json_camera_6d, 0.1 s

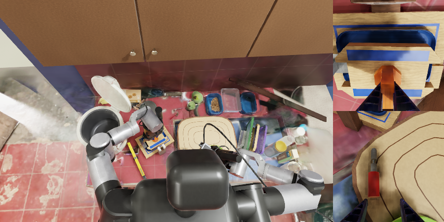R 192 239 1201, -55 -1 83, 53 -77 35, 43. L -70 160 1265, 1 41 91, 84 -50 21, 14. Camera 1307, -1 -41 -91
{"right": {"position": [0.192, 0.239, 1.201], "rotation": [-0.641, -0.634, -0.432, 0.531, -0.773, 0.347], "gripper": 0.043}, "left": {"position": [-0.070, 0.160, 1.265], "rotation": [-0.540, -0.767, 0.346, 0.842, -0.497, 0.211], "gripper": 0.014}}

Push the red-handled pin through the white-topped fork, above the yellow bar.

{"right": {"position": [0.187, 0.244, 1.199], "rotation": [-0.627, -0.620, -0.471, 0.508, -0.784, 0.355], "gripper": 0.042}, "left": {"position": [-0.070, 0.160, 1.265], "rotation": [-0.539, -0.768, 0.345, 0.842, -0.497, 0.211], "gripper": 0.000}}
